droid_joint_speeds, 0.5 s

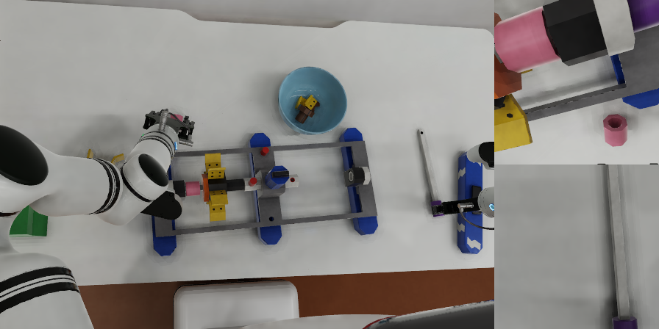R joints 43 64 -4 76 94 -22 -154, 251 -392 39, 4 0 -100, 6 -100 0, 36. L joints -61 -83 10 -82 -1 30 -123, 433 192 86, 56 -15 -81, 26 96 0, 40. Camera 153 197 892, 23 -17 -96, -5 -98 17

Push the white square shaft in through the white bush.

[-0.06, 0.12, 0.04, -0.16, 0.06, -0.01, -0.11, 0.37, 0.00, 0.00, 0.00, 0.00, 0.00, 0.00, 0.00, 0.30]
